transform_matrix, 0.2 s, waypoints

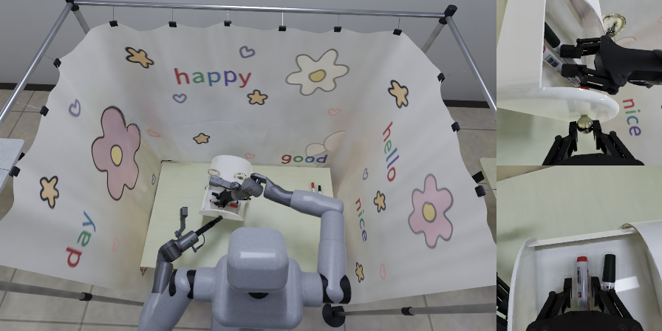R 402 185 188, 5 65 -76, 98 -19 -10, 24. L 312 169 192, 66 -69 -28, -5 -42 91, 21. Camera -86 38 1427, 49 0 -87, 3 -100 1
right matrix: 0.210 0.976 0.053 0.402 0.738 -0.194 0.646 0.185 0.641 -0.097 -0.761 0.188; gripper: 0.024
left matrix: 0.747 -0.051 0.663 0.312 0.586 -0.421 -0.692 0.169 0.315 0.906 -0.285 0.192; gripper: 0.021

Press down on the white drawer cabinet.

right matrix: 0.210 0.976 0.059 0.405 0.735 -0.197 0.649 0.184 0.645 -0.093 -0.759 0.213; gripper: 0.026
left matrix: 0.747 -0.051 0.663 0.312 0.586 -0.421 -0.692 0.169 0.315 0.905 -0.285 0.192; gripper: 0.013
